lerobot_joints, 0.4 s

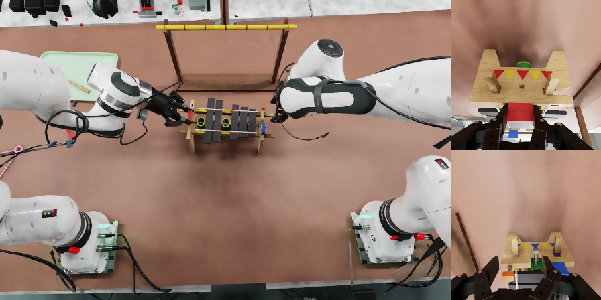R joints 106 6 -65 -139 32 150 112, 387 -160 165, 2 26 -97, -99 10 0, 72. L joints 4 9 -39 -140 -77 146 -51, 388 152 149, -6 -70 -71, 100 -8 0, 41. Camera -90 16 1039, 36 1 -93, -3 -100 -2
{"right_j1.pos": 106.0, "right_j2.pos": 6.3, "right_j3.pos": -64.6, "right_j4.pos": -138.8, "right_j5.pos": 32.5, "right_j6.pos": 149.6, "right_j7.pos": 111.6, "right_grip.pos": 80, "left_j1.pos": 4.5, "left_j2.pos": 9.2, "left_j3.pos": -38.6, "left_j4.pos": -140.4, "left_j5.pos": -76.9, "left_j6.pos": 146.2, "left_j7.pos": -51.5, "left_grip.pos": 46}

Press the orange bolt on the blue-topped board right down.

{"right_j1.pos": 106.6, "right_j2.pos": 15.0, "right_j3.pos": -64.8, "right_j4.pos": -128.2, "right_j5.pos": 25.9, "right_j6.pos": 137.5, "right_j7.pos": 120.4, "right_grip.pos": 75, "left_j1.pos": 4.5, "left_j2.pos": 9.2, "left_j3.pos": -38.6, "left_j4.pos": -140.4, "left_j5.pos": -76.9, "left_j6.pos": 146.2, "left_j7.pos": -51.5, "left_grip.pos": 0}
